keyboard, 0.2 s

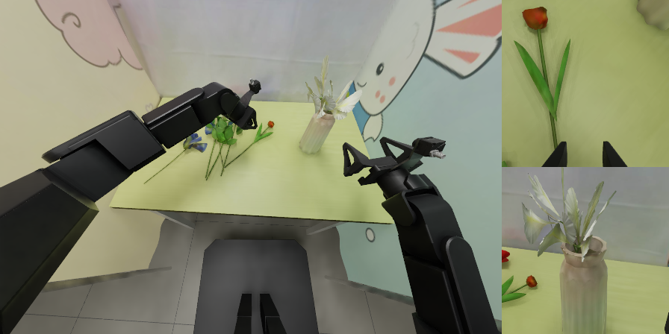R 283 308 238, -17 9 98, 99 0 17, 99. L 5 408 404, 52 83 23, 63 -19 -75, 21. Base. Camera 550, 0 87 49, 100 0 0

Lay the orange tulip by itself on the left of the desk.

L> a13 f6 s2 k3 q1 j7
